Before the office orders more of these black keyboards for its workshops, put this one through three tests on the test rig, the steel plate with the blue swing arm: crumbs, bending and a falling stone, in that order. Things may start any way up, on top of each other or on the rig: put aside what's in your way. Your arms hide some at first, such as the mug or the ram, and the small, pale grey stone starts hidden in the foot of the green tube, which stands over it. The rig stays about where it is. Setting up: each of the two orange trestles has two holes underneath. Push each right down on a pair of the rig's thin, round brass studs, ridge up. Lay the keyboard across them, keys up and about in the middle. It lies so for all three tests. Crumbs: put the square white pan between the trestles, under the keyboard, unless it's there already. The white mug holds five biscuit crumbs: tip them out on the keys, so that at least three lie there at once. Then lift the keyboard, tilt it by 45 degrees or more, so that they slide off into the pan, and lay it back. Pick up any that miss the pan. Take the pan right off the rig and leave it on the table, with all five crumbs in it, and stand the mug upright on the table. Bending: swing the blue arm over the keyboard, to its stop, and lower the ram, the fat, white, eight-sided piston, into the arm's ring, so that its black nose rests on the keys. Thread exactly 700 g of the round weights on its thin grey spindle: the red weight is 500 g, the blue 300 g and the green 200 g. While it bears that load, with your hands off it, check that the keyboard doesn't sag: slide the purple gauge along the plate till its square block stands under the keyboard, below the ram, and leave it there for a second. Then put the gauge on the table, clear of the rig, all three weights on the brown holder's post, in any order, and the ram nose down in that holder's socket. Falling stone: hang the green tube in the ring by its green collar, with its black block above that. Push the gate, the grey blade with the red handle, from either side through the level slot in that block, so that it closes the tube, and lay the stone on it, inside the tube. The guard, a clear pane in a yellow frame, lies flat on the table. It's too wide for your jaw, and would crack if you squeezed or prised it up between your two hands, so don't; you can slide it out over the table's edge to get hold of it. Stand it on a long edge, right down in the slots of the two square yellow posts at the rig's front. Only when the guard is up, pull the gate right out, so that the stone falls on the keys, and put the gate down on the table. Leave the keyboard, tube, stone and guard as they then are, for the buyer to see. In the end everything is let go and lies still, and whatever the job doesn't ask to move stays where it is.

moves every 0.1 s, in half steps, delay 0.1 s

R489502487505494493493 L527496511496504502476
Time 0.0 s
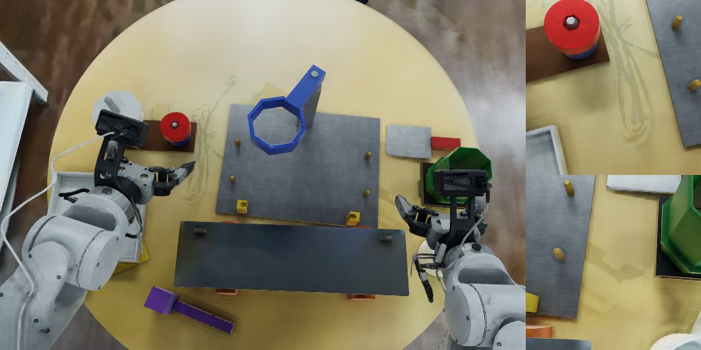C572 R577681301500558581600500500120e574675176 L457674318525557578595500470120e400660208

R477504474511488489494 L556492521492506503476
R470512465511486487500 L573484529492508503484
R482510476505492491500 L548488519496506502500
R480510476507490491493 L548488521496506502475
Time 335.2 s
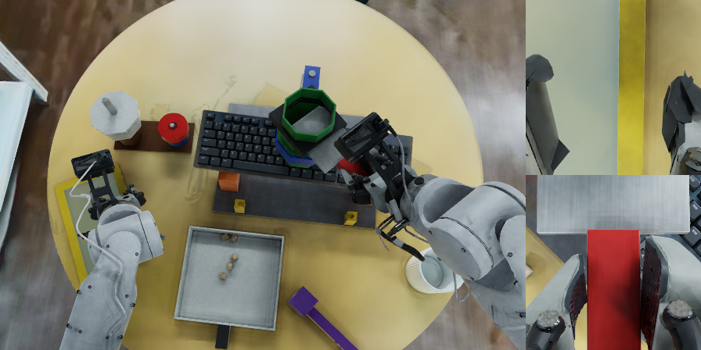C572 R537666309456571555579500562028e610647215 L424716309462576553590517540052e428672200

R491500511e502488516
R493498511
R493498511
R493498511
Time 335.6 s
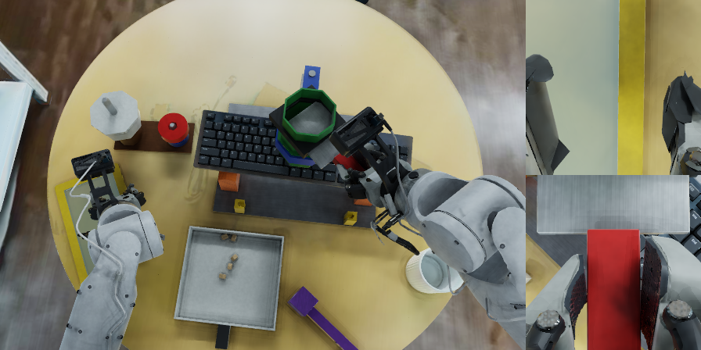C572 R536666310456571555578500562028e609646217 L424716309462576553590517540052e428672200

R493498511
R491498511
R491498511
R491498511
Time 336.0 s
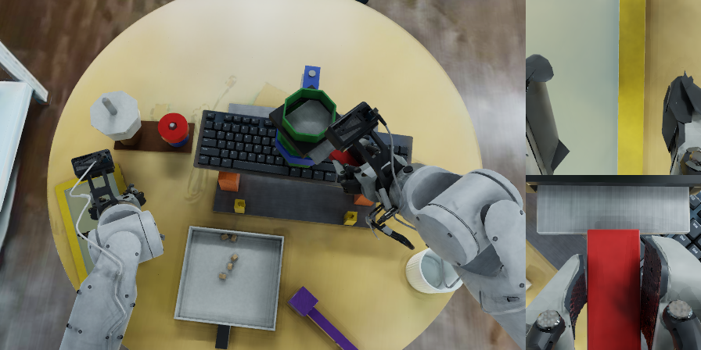C572 R534666312456571555578500562028e608646219 L424716309462576553590517540052e428672200

R491498511
R493498511e499490514
R493498511e499488514
R493496511
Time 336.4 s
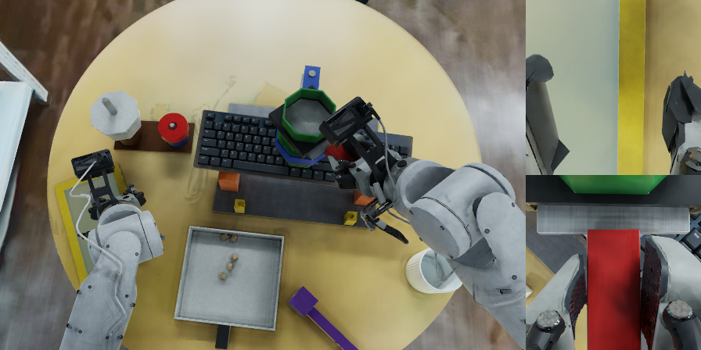C572 R533666314456571555578500562028e606646221 L424716309462576553590517540052e428672200

R493498511
R495498507
R498498502
hold
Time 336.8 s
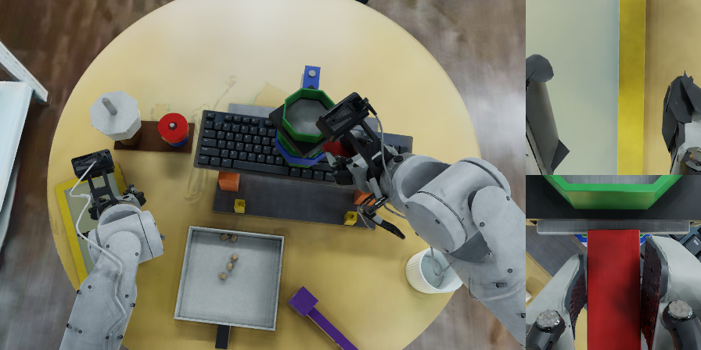C572 R532666315456571555578500562028e606645222 L424716309462576553590517540052e428672200

hold
R500498502500500500525
R500498502500500500525
R500498500500500500521
R500502500498500500505
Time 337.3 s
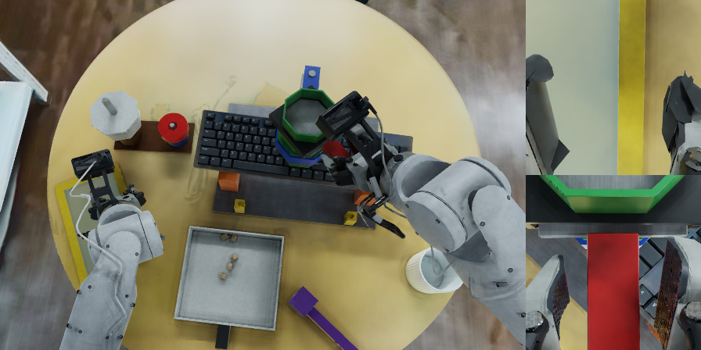C572 R532666316456570556578500562049e606645223 L424716309462576553590517540052e428672200

hold
hold
hold
R507464489
